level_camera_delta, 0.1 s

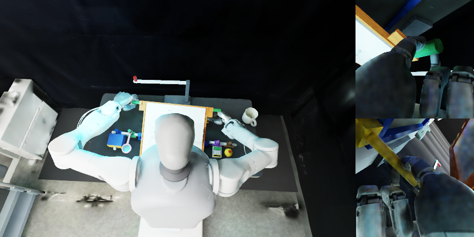R 221 1200 667, -81 54 21, -22 5 -97, 14, tips -42 -85 196, -41 -107 196, -24 -78 97, -3 -79 92, 16 -86 81. L -272 1070 693, 30 89 35, 11 -40 91, 17, tips -43 85 192, -43 113 193, -24 80 99, -4 81 93, 14 86 82. Camera 1281, 1 88 47, 100 -1 0

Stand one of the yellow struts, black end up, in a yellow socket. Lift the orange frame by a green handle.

R500500500500500500486t500500500m500500500 L500500500500500500483t500500500
